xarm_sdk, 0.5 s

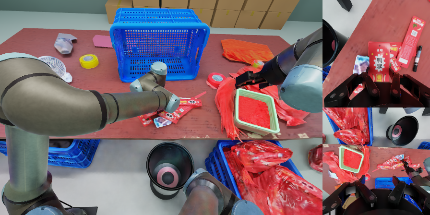R 382 -359 427, 49 2 -87, -4 100 0, 88. L 575 -28 71, 6 4 -100, 86 50 7, 65. Camera -15 -14 769, 65 -5 -76, -3 -100 4
right.set_servo_cartesian([382.3, -358.5, 426.6, 180.0, 29.5, -177.8])
right.set_gripper_position(850)
left.set_servo_cartesian([575.4, -28.2, 70.7, 175.7, 0.0, 120.4])
left.set_gripper_position(628)

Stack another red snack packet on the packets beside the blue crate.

left.set_servo_cartesian([574.9, 82.9, 70.7, 177.2, 0.9, 136.8])
left.set_gripper_position(233)
